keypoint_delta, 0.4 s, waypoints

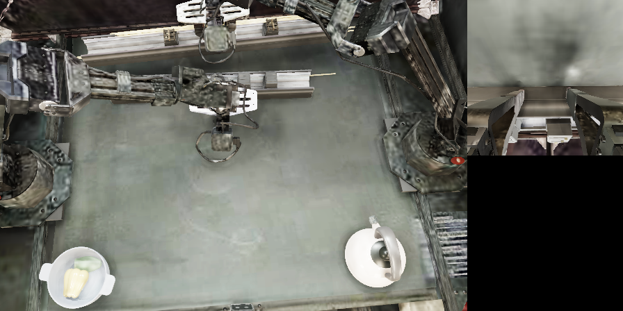R -46 700 569, 0 100 4, 99 0 13, 38. L -28 808 459, -2 89 46, -100 -1 -3, 53. Camera 831, 0 93 36, 100 0 0

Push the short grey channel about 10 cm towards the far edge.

R501501499536499506461500497 L500500502497499501506499501
